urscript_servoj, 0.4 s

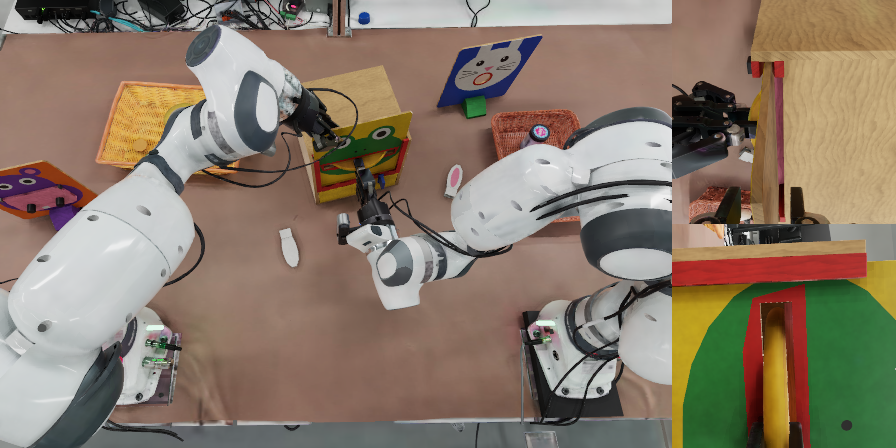R joints 56 28 18 -134 -123 91 71, 374 -31 183, 97 23 1, -1 0 100, 15. L joints 41 -38 -82 -125 -74 128 -107, 378 25 315, 13 -50 -85, 97 24 0, 30. Camera -98 23 1034, 35 0 -94, -1 -100 -1
servoj([0.9705, 0.4953, 0.3075, -2.3337, -2.1406, 1.5948, 1.2379]) # right
rq_move(211) # right
servoj([0.7118, -0.6696, -1.4384, -2.1847, -1.2951, 2.2355, -1.8627]) # left
rq_move(165) # left

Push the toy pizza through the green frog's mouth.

servoj([0.9737, 0.4907, 0.3110, -2.3394, -2.1374, 1.5908, 1.2398]) # right
rq_move(254) # right
rq_move(164) # left
